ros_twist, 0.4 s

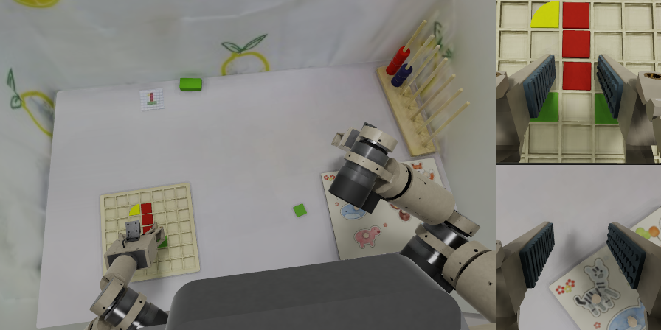R 415 -260 73, 28 -20 -94, -58 -81 0, 44. L 299 249 23, 47 1 -88, 3 -100 0, 35. Camera 133 30 904, 32 -4 -95, -13 -99 0

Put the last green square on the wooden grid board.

right_twist: {linear: {x: 0.000, y: 0.000, z: 0.000}, angular: {x: 0.00, y: 0.00, z: 0.00}}
right_gripper: {position: 0.045}
left_twist: {linear: {x: 0.006, y: -0.012, z: 0.034}, angular: {x: -0.01, y: -0.01, z: -0.04}}
left_gripper: {position: 0.045}
